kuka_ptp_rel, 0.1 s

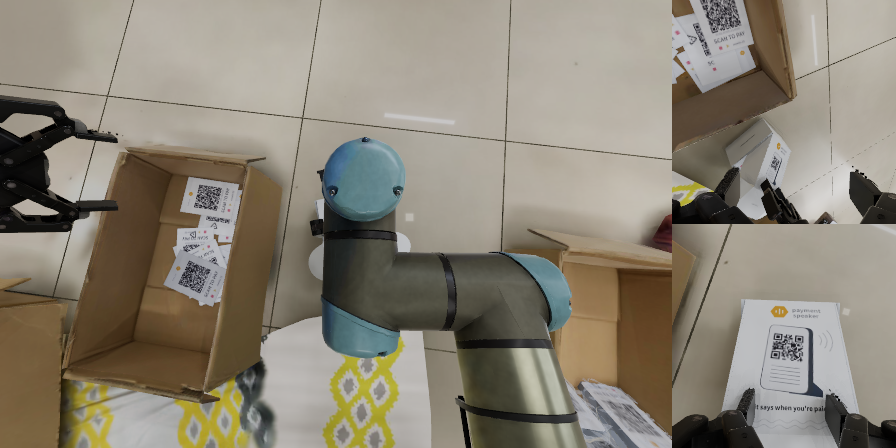R joints 90 -69 88 -109 -90 -193, 616 -74 180, -1 0 -100, 23 -97 -1, 60. L joints 95 -73 73 -102 -127 118, 658 245 385, 22 -58 -78, 85 -28 45, 87. Camera 548 -55 711, 14 1 -99, 2 -100 -1

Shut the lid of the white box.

R: PTP_REL {A1 0.01, A2 -0.02, A3 0.12, A4 -0.12, A5 0.00, A6 0.01}
R: GRIP(59.8)
L: GRIP(87.3)
